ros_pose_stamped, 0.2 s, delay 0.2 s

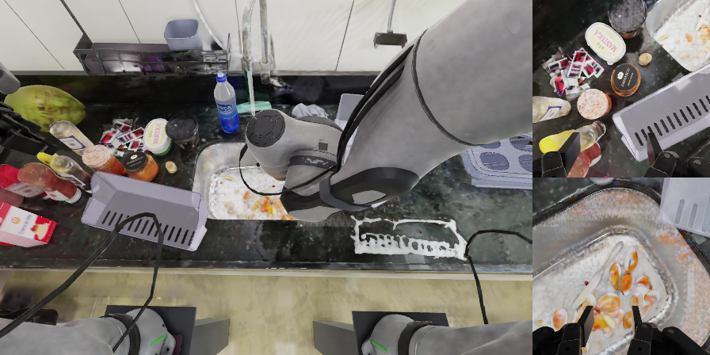R 424 -54 211, 25 -18 -95, -52 -85 3, 44. L 379 472 452, 24 -10 -97, -65 -76 -8, 72. Camera 74 -3 863, 47 2 -88, 2 -100 -1
right_pose: {position: {x: 0.4244, y: -0.0538, z: 0.2112}, orientation: {x: 0.951, y: -0.266, z: 0.145, w: 0.056}}
right_gripper: {position: 0.0437}
left_pose: {position: {x: 0.3788, y: 0.4720, z: 0.4518}, orientation: {x: 0.928, y: -0.348, z: 0.131, w: 0.006}}
left_gripper: {position: 0.0716}

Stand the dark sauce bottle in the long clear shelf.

right_pose: {position: {x: 0.4005, y: -0.0940, z: 0.2786}, orientation: {x: 0.982, y: -0.147, z: 0.119, w: 0.025}}
right_gripper: {position: 0.0441}
left_pose: {position: {x: 0.3946, y: 0.5122, z: 0.4156}, orientation: {x: 0.885, y: -0.459, z: 0.076, w: 0.005}}
left_gripper: {position: 0.0710}
